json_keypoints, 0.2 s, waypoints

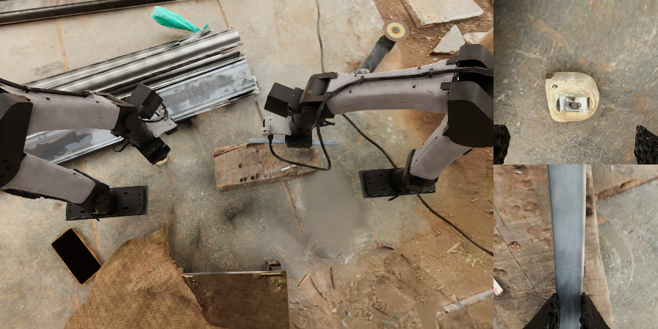R 145 -120 140, -4 -2 -100, 99 -14 -3, 16. L 165 304 88, -1 -2 -100, -76 -65 2, 84. Camera -88 65 828, 24 -6 -97, -8 -100 4
{"right": {"points": [149.2, -117.6, 259.8, 127.2, -117.6, 140.5, 162.5, -122.4, 139.4]}, "left": {"points": [166.7, 305.6, 207.6, 125.7, 270.2, 88.6, 205.0, 337.3, 86.6]}}

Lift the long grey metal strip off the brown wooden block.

{"right": {"points": [176.5, -150.4, 278.1, 165.4, -148.2, 158.2, 184.8, -153.0, 158.0]}, "left": {"points": [171.7, 292.2, 213.0, 121.7, 255.7, 97.5, 210.3, 312.2, 89.4]}}
